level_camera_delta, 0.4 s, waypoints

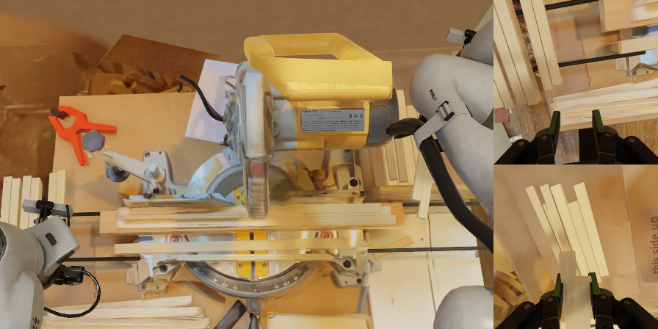R 365 1113 467, -11 99 1, 97 11 -22, 33. L -345 1129 155, 0 100 3, 100 0 -9, 43. Camera 1290, 0 95 31, 100 0 0

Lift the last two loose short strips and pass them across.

R502519602496469499467 L461546526500485504501
